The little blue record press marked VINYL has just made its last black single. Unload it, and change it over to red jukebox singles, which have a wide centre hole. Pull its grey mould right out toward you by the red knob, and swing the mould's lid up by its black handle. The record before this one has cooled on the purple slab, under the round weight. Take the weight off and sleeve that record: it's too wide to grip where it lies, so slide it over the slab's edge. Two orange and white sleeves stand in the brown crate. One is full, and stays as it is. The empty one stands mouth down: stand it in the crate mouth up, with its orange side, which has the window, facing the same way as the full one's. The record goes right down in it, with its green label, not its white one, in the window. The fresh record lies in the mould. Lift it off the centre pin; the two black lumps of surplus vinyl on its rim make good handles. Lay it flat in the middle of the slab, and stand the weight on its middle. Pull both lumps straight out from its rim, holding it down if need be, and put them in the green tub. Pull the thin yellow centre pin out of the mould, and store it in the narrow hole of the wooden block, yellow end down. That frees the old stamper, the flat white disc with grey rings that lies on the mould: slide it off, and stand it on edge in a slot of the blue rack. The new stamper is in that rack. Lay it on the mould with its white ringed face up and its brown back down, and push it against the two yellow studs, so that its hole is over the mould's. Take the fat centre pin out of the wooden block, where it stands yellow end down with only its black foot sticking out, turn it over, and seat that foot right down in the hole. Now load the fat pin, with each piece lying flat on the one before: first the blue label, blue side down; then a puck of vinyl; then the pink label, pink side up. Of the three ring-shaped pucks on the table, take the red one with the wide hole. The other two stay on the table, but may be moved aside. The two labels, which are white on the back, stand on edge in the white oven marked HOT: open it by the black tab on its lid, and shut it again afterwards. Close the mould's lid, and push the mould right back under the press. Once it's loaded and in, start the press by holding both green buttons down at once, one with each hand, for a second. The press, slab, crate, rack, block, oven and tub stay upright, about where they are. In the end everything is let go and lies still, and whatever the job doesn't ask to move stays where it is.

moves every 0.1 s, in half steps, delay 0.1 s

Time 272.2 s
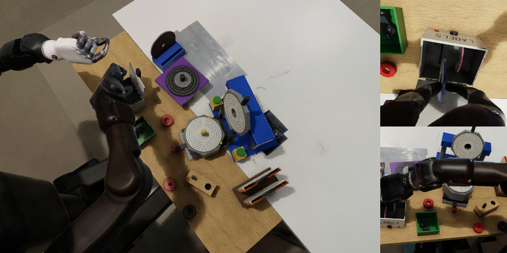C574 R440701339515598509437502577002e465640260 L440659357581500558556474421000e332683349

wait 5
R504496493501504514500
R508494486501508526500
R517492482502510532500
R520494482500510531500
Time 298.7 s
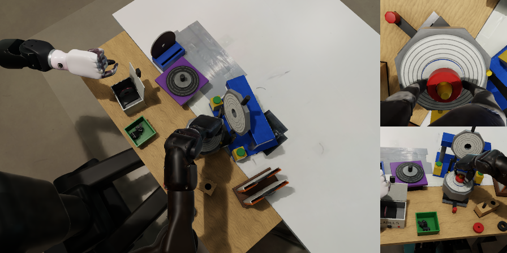C574 R507710303501600501542499591043e488663226 L438686352565554553571483431009e330669355

R498502499499500502521 L499552490483496532508
R498502499499500502521 L499556490483496532506
R498476499500500500517e499502502 L500554488482498531507e533472520
R500450500500498500505e502488504 L500556488482498531506e536470522
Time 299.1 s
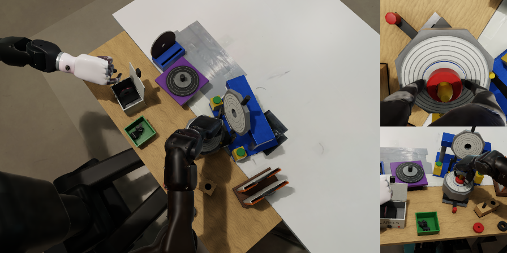C574 R507709302500600499543500590051e489663225 L437698348549575545575490435016e335666358

R511444486 L500554496483496532505
R526444469 L503550495484496530500
R546462446 L503548490484498527500
R553478439 L503542488484500523500e538486514
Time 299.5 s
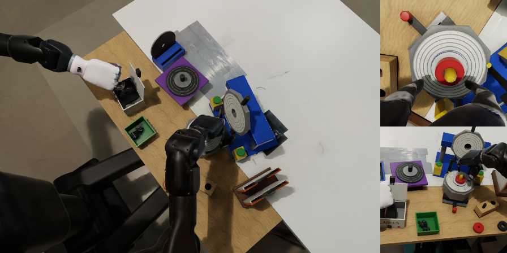C574 R508701300500600500540500592051e490661223 L436707348532587538578499438018e341663361

R549490441 L504534493489498519500e536476514
R532498458 L505518499496498511500
R525504466 L507500504
R520506470 L503498502
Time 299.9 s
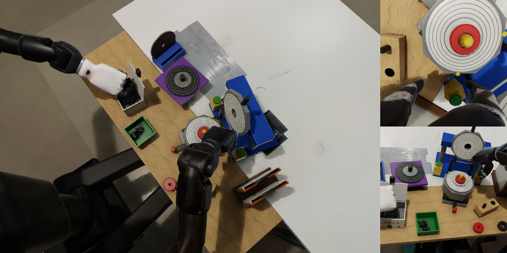C574 R516699290501600500541500591051e493660214 L436713346521592532578503438018e347661362

R520508470 Le508472507
R520506475 Le509466508
R515506479 L501496503
R512504484 L503494502
